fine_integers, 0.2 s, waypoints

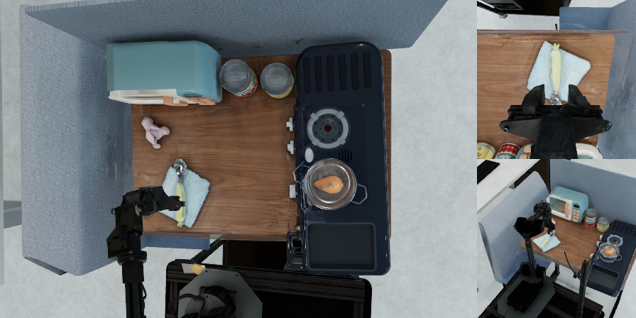R 240 93 98, -1 0 -100, -7 100 0, 33. Camera 365 -228 892, -3 21 -98, 6 -97 -22
24013,9347,9793,1160,-31313,6,3333

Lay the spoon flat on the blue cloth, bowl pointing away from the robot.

24081,9180,10014,985,-31384,48,3392
